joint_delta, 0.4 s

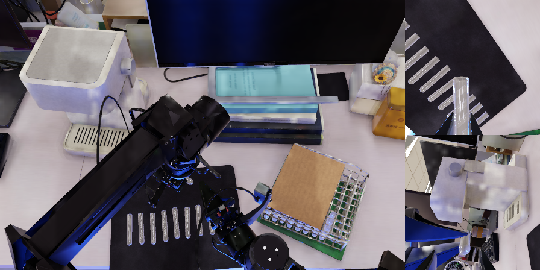R joints 51 104 35 74 18 79, 326 28 173, 83 56 5, 13 -11 -99, 32. L joints -38 117 121 -85 -18 -97, 360 83 179, 25 15 -96, 84 -52 14, 10. Camera 3 -1 866, 54 4 -84, 2 -100 -4

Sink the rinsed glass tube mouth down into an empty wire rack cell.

R499509510499498500499 L500500501499497500494
